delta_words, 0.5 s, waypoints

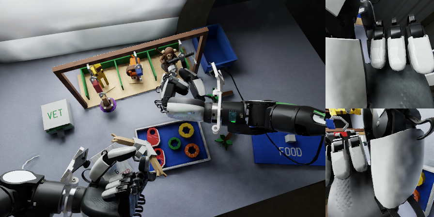R 30 531 309, -28 38 88, 95 0 30, 25, tips 23 98 79, 27 50 86, 23 74 8, 41 72 -2, 58 70 -13. L -48 447 82, 57 1 82, 80 24 -56, 14, tips 35 -91 67, 36 -55 75, 15 -76 6, 30 -74 -6, 46 -72 -18. Camera 636, 0 93 37, 100 0 0

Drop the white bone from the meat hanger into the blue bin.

R left 3 down 1 away 5 tipaway 0 close 25t501491498i501508497 L right 0 tipaway 0 close 14t500500500
